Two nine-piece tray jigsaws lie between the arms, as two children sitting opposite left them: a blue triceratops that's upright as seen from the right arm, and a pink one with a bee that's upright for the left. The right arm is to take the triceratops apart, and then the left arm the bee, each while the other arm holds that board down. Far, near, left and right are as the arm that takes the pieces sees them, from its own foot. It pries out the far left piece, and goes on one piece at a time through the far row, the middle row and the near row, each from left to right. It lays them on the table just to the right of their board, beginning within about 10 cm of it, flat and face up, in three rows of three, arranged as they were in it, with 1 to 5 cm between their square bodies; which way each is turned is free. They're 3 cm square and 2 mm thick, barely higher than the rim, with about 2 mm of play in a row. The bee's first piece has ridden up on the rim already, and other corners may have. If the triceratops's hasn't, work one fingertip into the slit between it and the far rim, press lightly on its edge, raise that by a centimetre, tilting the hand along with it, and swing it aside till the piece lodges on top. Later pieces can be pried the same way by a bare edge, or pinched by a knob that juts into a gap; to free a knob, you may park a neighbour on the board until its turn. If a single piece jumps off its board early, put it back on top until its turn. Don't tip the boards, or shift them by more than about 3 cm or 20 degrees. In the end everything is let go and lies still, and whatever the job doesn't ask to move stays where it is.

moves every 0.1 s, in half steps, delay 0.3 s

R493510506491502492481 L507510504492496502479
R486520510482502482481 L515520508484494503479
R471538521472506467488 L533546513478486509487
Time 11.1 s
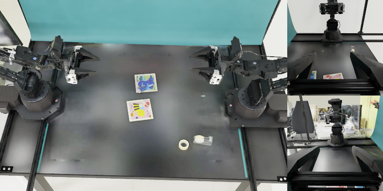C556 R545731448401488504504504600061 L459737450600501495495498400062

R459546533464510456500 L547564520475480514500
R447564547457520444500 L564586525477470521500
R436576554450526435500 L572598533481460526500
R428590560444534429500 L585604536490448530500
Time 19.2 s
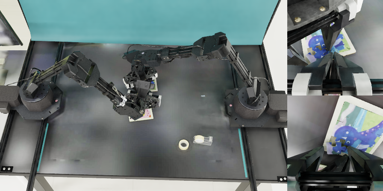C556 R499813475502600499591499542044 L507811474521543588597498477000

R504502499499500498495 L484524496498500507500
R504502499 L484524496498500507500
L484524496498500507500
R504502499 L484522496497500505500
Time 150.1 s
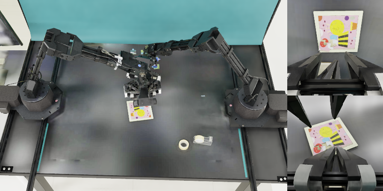C556 R497804460476543413404501527000 L500797449499600501401500488040

R507518488 L532544518499526498500
R509518487 L526538517500520500500
R508518491 L512532519500510500500
R507520494 L499530519
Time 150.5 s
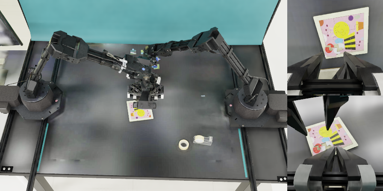C556 R497805459476543413404501527000 L504802449499600501400499502037

R505516496 L496518516
R505510496 L493512512
R505506496 L492508509
R505506496 L492506507
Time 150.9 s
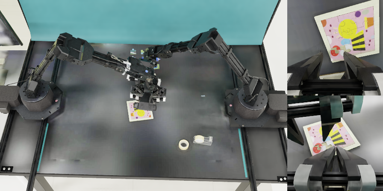C556 R497807458476543413404501527000 L507808451500600501401499512037

R504504499 L492506507
R504504499 L492506507
L494504508
L497502505
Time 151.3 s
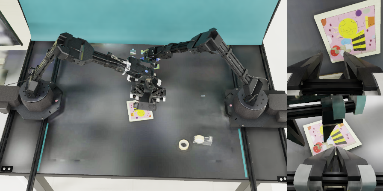C556 R498808458476543413404501527000 L507809451500600501401500512037

hold
hold
hold
R501502502 L498506501
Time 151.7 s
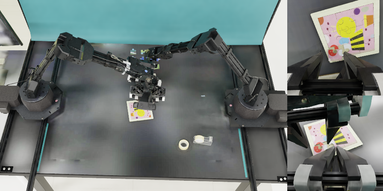C556 R498809458476543413404501527000 L506810452499600501401499511037

R499504502 L496510501499498498500
R501510502 L494514502
R499510502 L497512503
R503516503 L501512502
R505518503 L501514502
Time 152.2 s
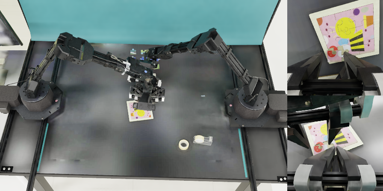C556 R498809458476542413404501527000 L505811452499600501401499511037

R507522504 L498512501
R509524504 L498508501
R509522504
R507518504 L498506501
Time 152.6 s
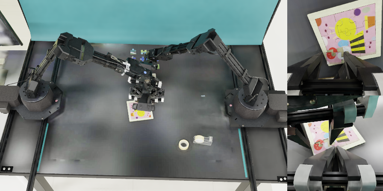C556 R499811457476543413404501526000 L505813453500600500401500510037

R507520504 L498506501
R509520504 L498506501
R509520504 L498506501
R509520504 L498504501
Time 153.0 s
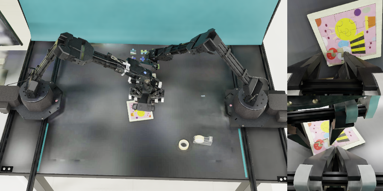C556 R499811457475541412404499526000 L505813453500600500401500510037

R507518504 L498504499
R507518502 L498504499
R507518502
R507518504
R507518504
R507518502
R507518504
R507518502
R507518502
R507518502 L498504499
R507518504
R507518502
R507518504
R507518502
R507518504
R507518504 L500502500501500502494
R507518502 L501502498500500500494
R507518504 L499502498500500500492
R507518502 L499500498501500502495
R507518502
R507518502
R507518504
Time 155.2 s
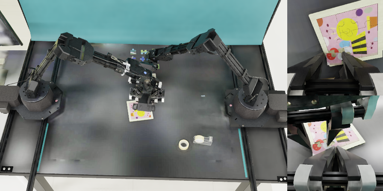C556 R499811457475541412404499527000 L506813452501600500401501510030

R507518502
R509520504 L498502499501500502495
R507518502 L498502499501500502495
R507518502 L497502497
R507518504
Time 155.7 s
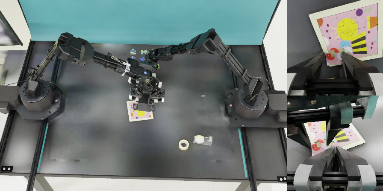C556 R499811457475541412404499527000 L506813452501600500401501510029

R507518502
R507518502 L498502499501500502473
R507518502
R507518504
R509520504
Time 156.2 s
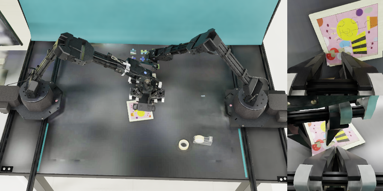C556 R499811457475541412404499527000 L506813452501600500401501510028

R507518502
R507518502 L498498499
R507518504 L500492500500500500490
R507518504 L500490500
R507518502 L502486499501500498490
R507518502 L504478499
R507518502 L506474498500500494490
R507518504 L506474498
R507518502 L506474498
R507518502 L508474500
R507518504 L508474500
R507518502 L508474498
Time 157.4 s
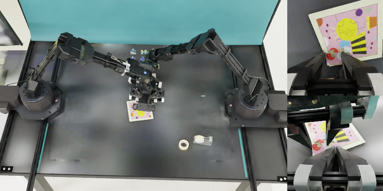C556 R499811457475541412404499527000 L506813452501600500401501510028

R507518502 L508474500
R507518502 L508476498
R507518504 L506482498
R507520504 L506488498
R507518502 L502494499
R507518502 L502496499
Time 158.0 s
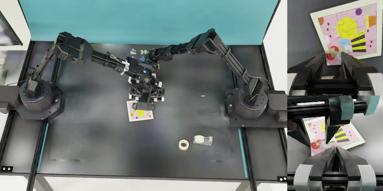C556 R499811457475541412404499527000 L506811452502600500401502510028

R507518504
R507518502
R507518504
R507518502
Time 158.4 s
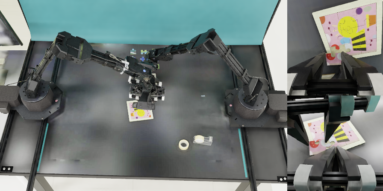C556 R499811457475541412404499527000 L506810453503600500401503510028

R507518502 L510480462499498504490
R507518504 L517462429500496508490
R507518502 L531472364500496506490
R507518502 L538500320499498504490
R507520502 L532536330501500504490
R507518502 L526554361501498504490
R507518504 L512556426
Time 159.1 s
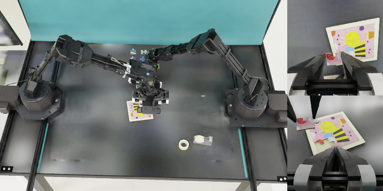C556 R499811457475541412404499527000 L509803443501600500400501505028

R507520502 L502550477
R507518502 L498540501
R507518504 L497538505
R507518502 L495534506
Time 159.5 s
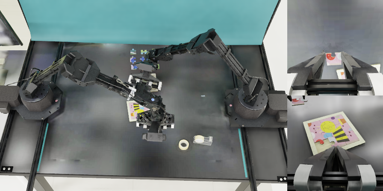C556 R499811457475541412404499527000 L514808417501600501400501505028

R507520502 L495530506
R507518502 L493526506
R507520502 L495524506
R507520502 L495524506
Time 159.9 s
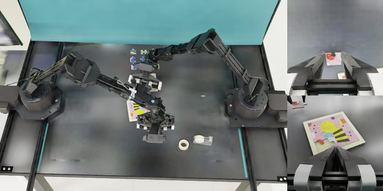C556 R499811457475541412404499527000 L514810417502600500400502505028

R507518502 L495518504
R507518504 L497510503
R507518502 L499504502
R507518502 L499504502
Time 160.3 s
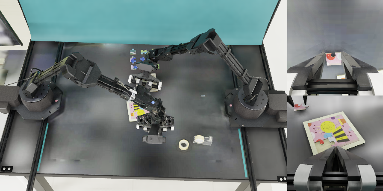C556 R499811457475541412404499527000 L514812417500600501400500505028

R507518502
R507520504
R507518502
R507518502
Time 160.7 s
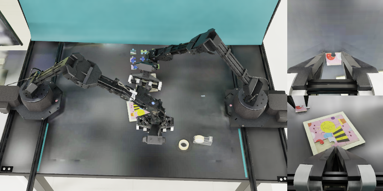C556 R499811457475541412404499527000 L513813417500600501400500504028

R507520504
R507518502
R507520502 L502500499500500500514
R507520504 L500500500500500500508
R507518504 L500500500500500500506
R507518502
R507518502
R507518504
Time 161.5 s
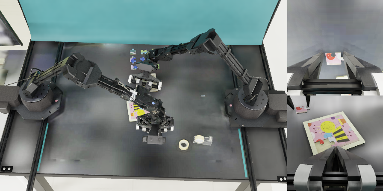C556 R499811457475541412404499527000 L513814417500600501400500504035

R507518502 L503486497499502498500
R507520502 L505474496499502496500
R507520502 L501458518499496498500
R507518502 L497444540500490500500
R507518504 L488440582499486498478
R507518502 L479448614499482496478
R507520502 L474468634499482496486
R507520502 L472480635499484496500
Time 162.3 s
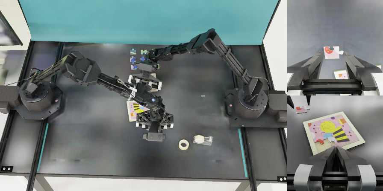C556 R499811457475541412404499527000 L512810421498600502400498501031

R507520502 L477492607499486496500
R507518504 L483498578499486496500
R507518504 L486506539499494496500
R507520502 L489512518
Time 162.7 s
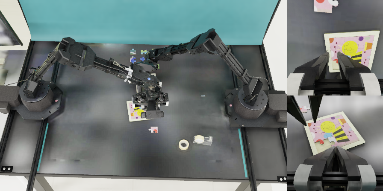C556 R499811457475541412404499527000 L507808444497600501401498490014

R507518502 L492504502
R507518502 L498494501
R507520504 L502488499
R507518504 L502486499
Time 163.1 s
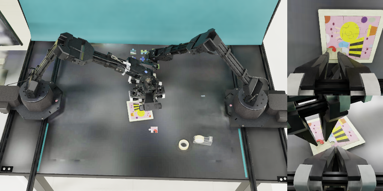C556 R499811457475541412404499527000 L505811452498600501401498485014

R507520502 L502486499
R507520502 L504484499
R507518504 L502488499
R507520502 L500492500
